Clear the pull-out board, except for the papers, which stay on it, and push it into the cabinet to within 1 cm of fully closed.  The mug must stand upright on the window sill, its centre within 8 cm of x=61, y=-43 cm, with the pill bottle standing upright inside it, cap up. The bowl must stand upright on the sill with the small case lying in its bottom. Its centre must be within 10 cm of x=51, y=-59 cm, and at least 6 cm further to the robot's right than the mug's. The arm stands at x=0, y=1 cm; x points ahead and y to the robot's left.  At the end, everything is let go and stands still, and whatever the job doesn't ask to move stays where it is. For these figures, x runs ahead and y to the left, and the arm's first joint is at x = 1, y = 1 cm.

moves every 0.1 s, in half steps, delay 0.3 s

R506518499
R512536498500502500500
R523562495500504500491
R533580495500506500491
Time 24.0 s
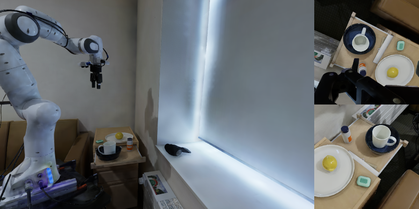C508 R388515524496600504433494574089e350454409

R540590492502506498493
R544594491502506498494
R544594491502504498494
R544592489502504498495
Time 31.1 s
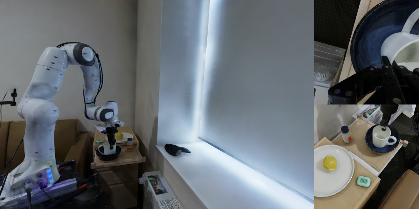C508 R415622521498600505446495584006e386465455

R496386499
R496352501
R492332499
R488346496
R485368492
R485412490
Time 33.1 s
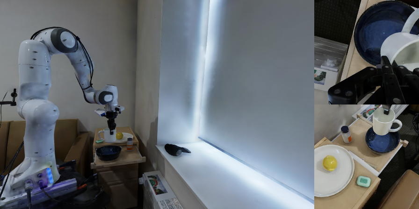C508 R415594522498600504446495584006e373456438

R499498496
R499500496
hold
hold
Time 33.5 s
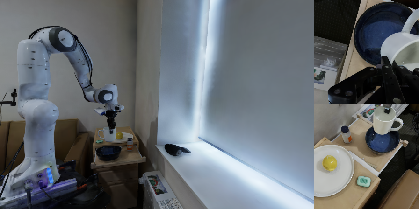C508 R414593521498600504446495584006e372455437

hold
hold
hold
hold
hold
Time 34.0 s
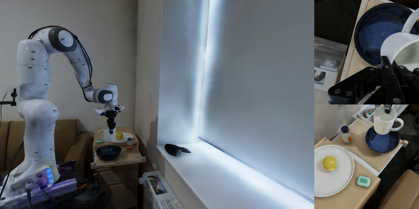C508 R415593521498600505446495584006e372455436

hold
R516500490500502500495
R533500481500506500495
R556500464500510500495
R574500455500512500495
R583500448500514500495
R585500446500516500495
R585500446500516500495
R583500448500516500495
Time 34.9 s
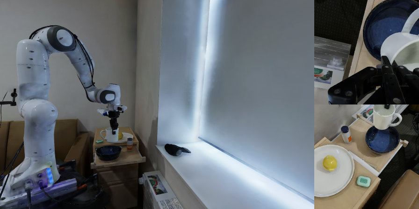C508 R424593515498600505450495587006e373455435

R583500450500514500495
R584500452500514500495
R586500455500514502495
R590502457500516502495
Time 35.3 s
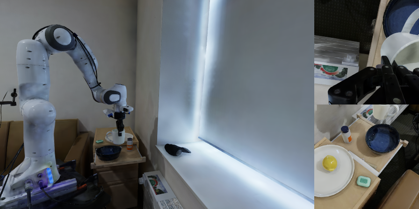C508 R436593506498600505458495591006e375455434

R592504457498516502495
R593510460498516502495
R595512460498514502495
R597514458498514502495
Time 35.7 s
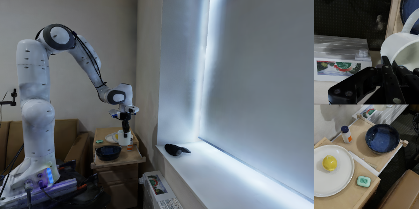C508 R447591498499600506465494594006e378455432

R597516458498514502495
R598516456498516502495
R600516457498516502495
R598516456498516502495
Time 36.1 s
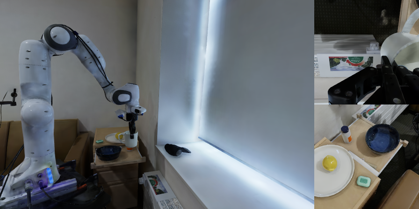C508 R459591490499600506473494596006e382456432

R600516457498516502495
R600516455498516502495
R600518455498514502495
R602518455498514502495
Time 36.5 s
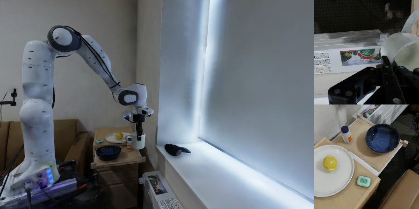C508 R472591483500600506481494598006e387458433

R602518453498514502495
R602520453496516501495
R602520453496516501495
R603520451496516501495
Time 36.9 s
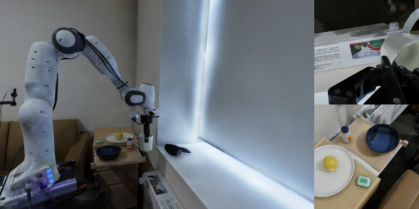C508 R484591475500600507489493599006e393460434

R603522451496514501495
R604522453496514501495
R608524454496514501495
R608524456496514501495
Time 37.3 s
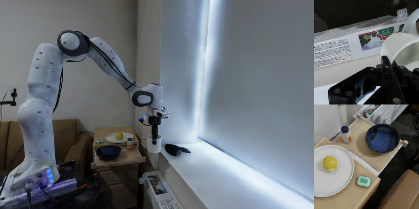C508 R496590468501600507497493600006e399463434

R613526465496516501495
R615530473496516501495
R616532480496516501495
R618536494496518501495
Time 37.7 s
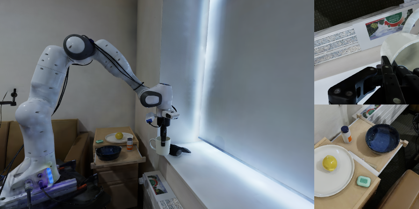C508 R509590461501600507505493600006e407468435

R621538504496520501495
R618540512494522501495
R592540510494518501495
R573552509493514503495
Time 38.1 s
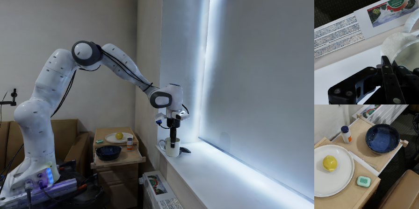C508 R523591459501600508511492599006e415475436

R560560507493512503495
R552562506494512501495
R540564502494510501495
R530562501494508501495
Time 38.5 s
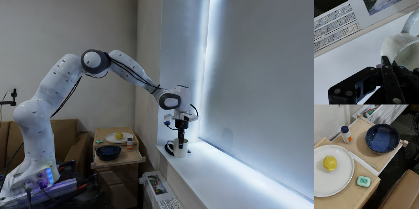C508 R533593461501600508516492598006e422482438

R522556499494506501495
R520550499494506499495
R518544499494506499495
R518542499494506499495
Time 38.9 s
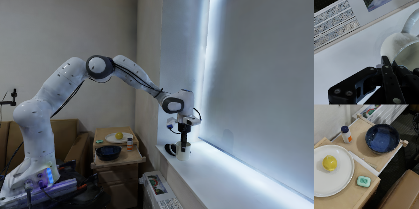C508 R536599461501600507518493598006e426487439

R518544499494506499495
R518546499494506497495
R516542498494506497495
R516538498496506497495
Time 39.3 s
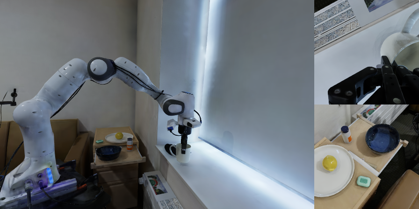C508 R536601461500600507518493598006e427489440

R518532499496506497495
R520530499497506495495
R520530499495506495495
R518530499495506495495
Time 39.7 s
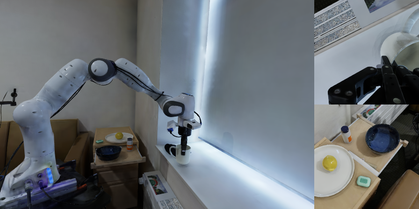C508 R535603461499600507518493598006e427490440

R518530499494506497495
R518530499494506497495
R518530499494506497495
R516530498494506497495
R516530498494506497495
R516528498494504497495
R514524498495504495495
R515520496495504495495
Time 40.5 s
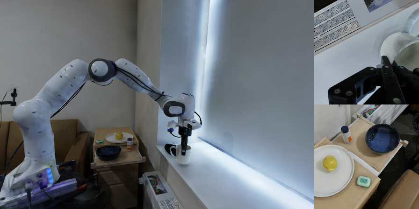C508 R536604462499600507519493598006e428490440

R512518498497504495495
R512518498496504497495
R512518498496504497495
R512518498496504497495
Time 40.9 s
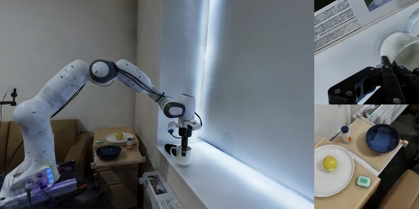C508 R536604462500600507519493598006e428491440

R510518498496504497495
R510518498496504497495
R511518496496502497495
R511514496
R510512498
R510512498
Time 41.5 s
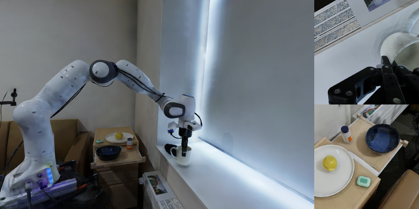C508 R537605462499600507520494598006e429492440

R511510496
R509512495
R509512495
R509512495
R509512495
R509512495
R509512495
R509510497
R507508497
R505504497
R501504496
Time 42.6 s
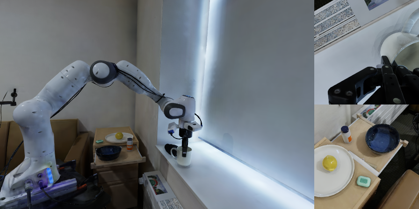C508 R538606462500600506520494598006e429492440

R501504496
R501504496
R501504496
R501504496
R501504496
R501502496496500499535
R501502496496500499535
R498500498496500499533
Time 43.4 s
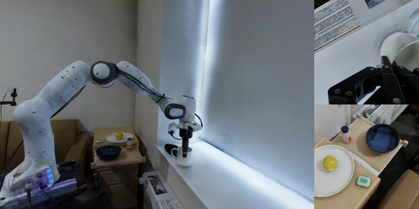C508 R538606462501600506521494598006e429493440

R496502497498500500523
R494484499498500500515
R492466499498500502506
R487424504
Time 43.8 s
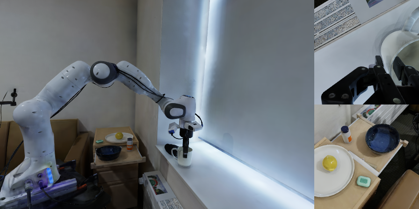C508 R539605461501600506521494598034e429493440

R479386507
R454396523497498504500
R434420534
R411462549497498506500
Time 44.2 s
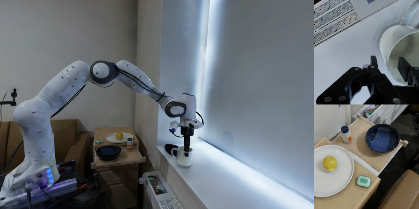C508 R541599462504600506521494598040e428491440

R394494555495496505500
R390510558495496505500
R392512558496498501507
R392508554496498499507
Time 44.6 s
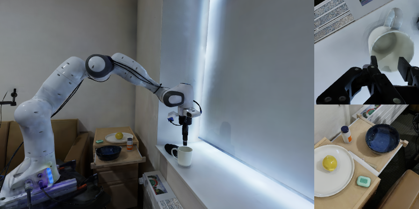C508 R536589469504600506520494598040e422484442

R395504553496498499505
R395502551
R395502551498498500500
R397502551498498498500
